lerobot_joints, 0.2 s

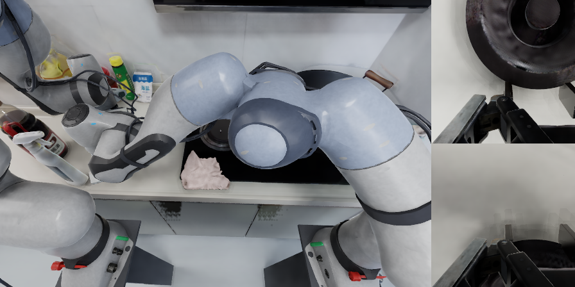R joints 58 54 19 -75 -29 131 65, 262 356 19, 13 5 -99, -37 93 0, 52. L joints -4 10 12 -147 -9 147 -9, 398 410 26, -17 -7 -98, -40 92 1, 52. Camera -102 -3 687, 59 3 -81, 3 -100 -1
{"right_j1.pos": 57.9, "right_j2.pos": 54.3, "right_j3.pos": 18.9, "right_j4.pos": -75.4, "right_j5.pos": -29.5, "right_j6.pos": 130.6, "right_j7.pos": 65.2, "right_grip.pos": 59, "left_j1.pos": -3.8, "left_j2.pos": 10.1, "left_j3.pos": 11.5, "left_j4.pos": -146.6, "left_j5.pos": -8.5, "left_j6.pos": 146.7, "left_j7.pos": -8.6, "left_grip.pos": 60}

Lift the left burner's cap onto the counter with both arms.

{"right_j1.pos": 59.3, "right_j2.pos": 56.4, "right_j3.pos": 16.7, "right_j4.pos": -73.6, "right_j5.pos": -31.7, "right_j6.pos": 132.9, "right_j7.pos": 66.6, "right_grip.pos": 59, "left_j1.pos": -3.1, "left_j2.pos": 13.3, "left_j3.pos": 11.0, "left_j4.pos": -145.0, "left_j5.pos": -9.9, "left_j6.pos": 147.1, "left_j7.pos": -5.2, "left_grip.pos": 60}
